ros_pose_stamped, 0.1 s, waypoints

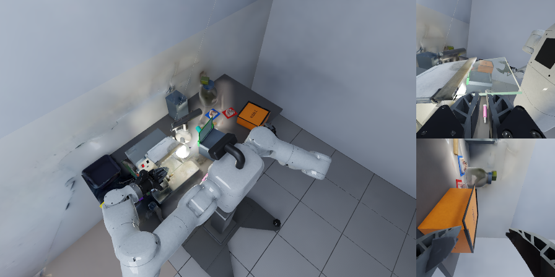R 109 -536 148, 93 -36 -1, 1 0 100, 78. L 244 173 368, 3 -96 -27, -97 -9 21, 6. Camera -181 348 1260, 38 -41 -83, -72 -69 1
right_pose: {position: {x: 0.1094, y: -0.5358, z: 0.1476}, orientation: {x: 0.584, y: 0.403, z: 0.400, w: 0.581}}
right_gripper: {position: 0.0780}
left_pose: {position: {x: 0.2437, y: 0.1731, z: 0.3679}, orientation: {x: 0.629, y: -0.488, z: 0.387, w: 0.465}}
left_gripper: {position: 0.0063}

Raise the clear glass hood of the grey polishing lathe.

right_pose: {position: {x: 0.1093, y: -0.5358, z: 0.1475}, orientation: {x: 0.586, y: 0.400, z: 0.402, w: 0.579}}
right_gripper: {position: 0.0784}
left_pose: {position: {x: 0.2528, y: 0.1681, z: 0.3985}, orientation: {x: 0.633, y: -0.477, z: 0.390, w: 0.468}}
left_gripper: {position: 0.0065}
